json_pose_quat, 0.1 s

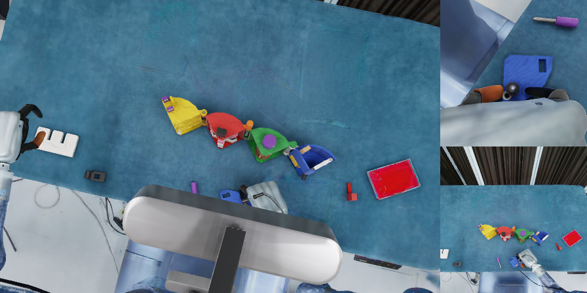R 270 -62 16, -24 44 -87, 85 53 3, 30, tips 3 101 112, -8 127 135, -13 79 74, -29 85 66, -47 88 59. L 332 440 226, 47 -38 -80, 88 23 40, 30, tips -2 101 114, 15 130 135, 23 76 92, 36 81 76, 55 87 71. Camera 216 -5 1103, 18 4 -98, 23 -97 0
{"right": {"position": [0.270, -0.062, 0.016], "rotation": [0.216, -0.467, -0.846, -0.138], "gripper": 0.030, "thumb": [0.003, 0.101, 0.112], "index": [-0.008, 0.127, 0.135], "middle": [-0.013, 0.079, 0.074], "ring": [-0.029, 0.085, 0.066], "little": [-0.047, 0.088, 0.059]}, "left": {"position": [0.332, 0.440, 0.226], "rotation": [0.318, 0.619, 0.718, 0.007], "gripper": 0.030, "thumb": [-0.002, 0.101, 0.114], "index": [0.015, 0.130, 0.135], "middle": [0.023, 0.076, 0.092], "ring": [0.036, 0.081, 0.076], "little": [0.055, 0.087, 0.071]}}

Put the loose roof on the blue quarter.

{"right": {"position": [0.269, -0.062, 0.016], "gripper": 0.033, "thumb": [0.003, 0.101, 0.111]}, "left": {"rotation": [0.318, 0.619, 0.719, 0.008], "gripper": 0.037, "index": [0.015, 0.129, 0.135], "middle": [0.023, 0.076, 0.091]}}
